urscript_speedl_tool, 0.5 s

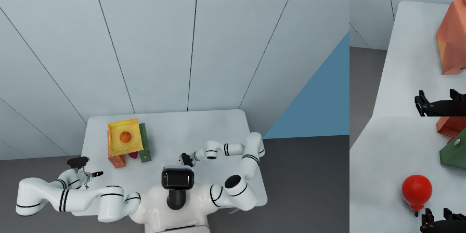R 34 1271 438, -43 89 11, -28 -25 93, 31. L -468 1202 347, -8 93 36, 98 0 21, 61. Camera 1371, -1 85 52, 100 1 0

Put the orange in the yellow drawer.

speedl(in_tool([-0.033, -0.038, 0.033, 0.01, -0.02, -0.01]), a=5) # right
rq_move(131) # right
speedl(in_tool([-0.013, -0.009, 0.009, 0.03, -0.02, -0.09]), a=5) # left
rq_move(1) # left
